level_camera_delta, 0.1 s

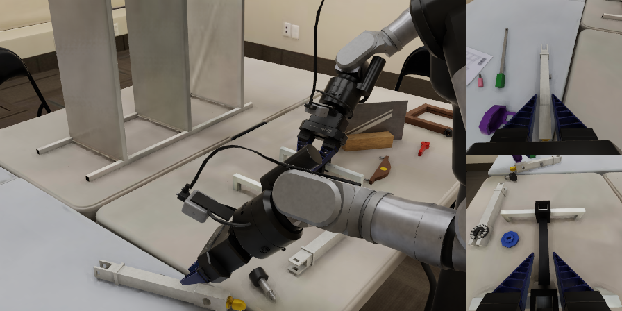R 174 589 1102, -48 67 -56, -76 0 65, 41. L -77 582 700, -71 66 24, 33 1 94, 33. Camera 640, 0 45 89, 100 0 0

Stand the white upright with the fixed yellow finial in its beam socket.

R500500500500500500501 L500501501500500500501
